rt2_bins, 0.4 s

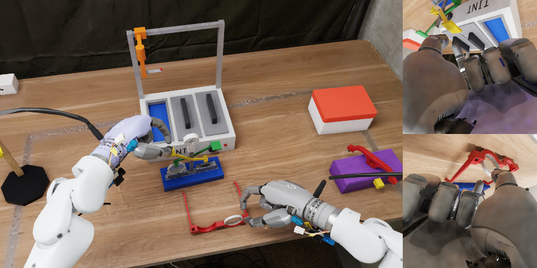R 393 -92 62, 6 60 -80, -100 6 -3, 21, tips -61 -145 229, -57 -173 229, -30 -142 132, -9 -145 128, 10 -152 121. L 553 56 174, 1 -57 -82, 100 1 0, 8, tips -50 164 211, -51 181 213, -24 158 120, -4 160 116, 15 165 107. Camera 37 98 885, 59 -13 -79, -22 -98 0

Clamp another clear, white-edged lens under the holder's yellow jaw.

0 130 143 110 128 127 126 192 128 128 128 128 128 128 128 128 128 128 128 128 128 128 128 128 128 128 128 128 128 236 128 128 128 128 128 128 128 128 128 128 128 128 128 128 128
